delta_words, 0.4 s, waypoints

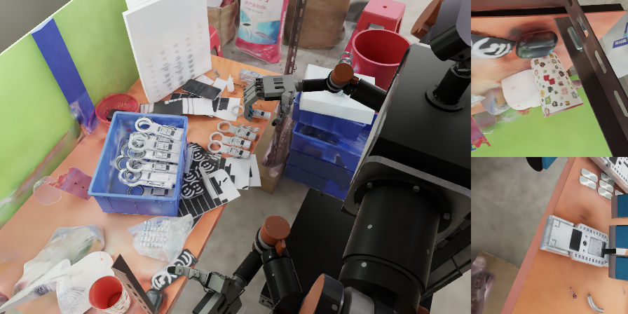R 117 1007 928, -4 99 -16, 85 -4 -52, 68, tips -100 -54 142, -119 -140 144, -90 -154 141, -63 -171 138. L -167 891 237, -84 33 42, -33 30 -90, 144, tips -105 35 147, -157 205 127, -127 222 126, -95 234 127. Camera 1039, 0 80 59, 100 0 0

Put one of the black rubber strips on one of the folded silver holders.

R right 5 down 1 tipaway 0 open 9t500501500i496495500m498497500r497495501 Lt500500500i500500500
